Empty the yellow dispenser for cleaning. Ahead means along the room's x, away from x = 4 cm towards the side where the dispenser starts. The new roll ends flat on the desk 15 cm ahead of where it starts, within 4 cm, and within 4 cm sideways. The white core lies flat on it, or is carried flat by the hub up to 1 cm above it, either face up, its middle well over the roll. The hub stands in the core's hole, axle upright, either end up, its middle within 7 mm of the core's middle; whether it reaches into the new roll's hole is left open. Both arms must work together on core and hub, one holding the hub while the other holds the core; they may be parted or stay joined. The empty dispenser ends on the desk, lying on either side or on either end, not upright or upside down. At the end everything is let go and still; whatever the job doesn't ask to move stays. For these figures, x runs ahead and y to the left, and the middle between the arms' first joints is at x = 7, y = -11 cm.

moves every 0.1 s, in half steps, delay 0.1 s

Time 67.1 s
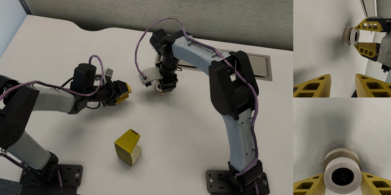C563 R517695362486599495468500595040 L486686350584547528544412517028

R498508496
R498504498
hold
hold
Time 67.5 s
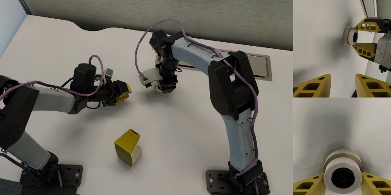C563 R517696362486599494467501594040 L486686350584547528544412517028

hold
R498500500500500500522
R500500500500500500522
R500500500500500500514
hold
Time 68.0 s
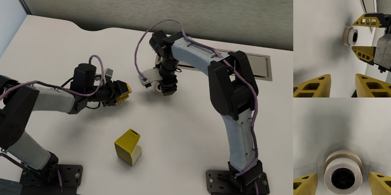C563 R517696362486599494467501594060 L486686350584547528544412517028

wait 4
R504462502
R510424505
R515388507
R521368509
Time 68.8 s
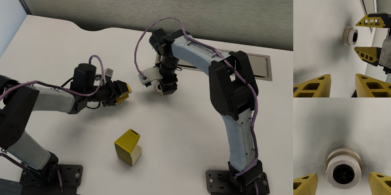C563 R517694362487599494467502594060 L486686350584547528544412517028

R522398496
R523434488
R521462482
R515468487
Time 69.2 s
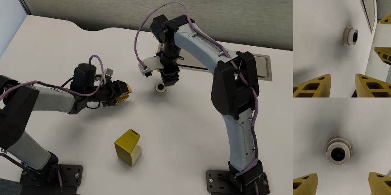C563 R517682364486599495468501595060 L486686350584547528544412517028

R510468495
R508468499
R506468502
R504472504506500504500
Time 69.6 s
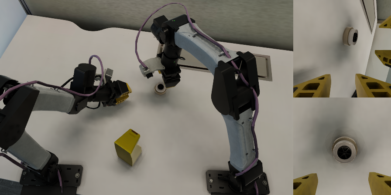C563 R518681362488599492467504594060 L486686350584547528544412517028

R500480504
R498492502
R498502502
R498506502
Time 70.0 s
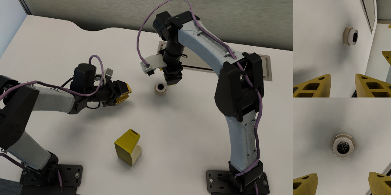C563 R519677363486599495467500594060 L486686350584547528544412517028

R498506502
R498508502
R500508500
R500508500
R500508500
R500508500
R500508500
R500508500
R500508500
R500506500
R500506500
R500506500
R500506498
R500506498
R500506498
R500506498
R500504500
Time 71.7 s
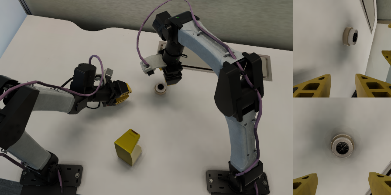C563 R519677363486599495467500594060 L486686350584547528544412517028

done
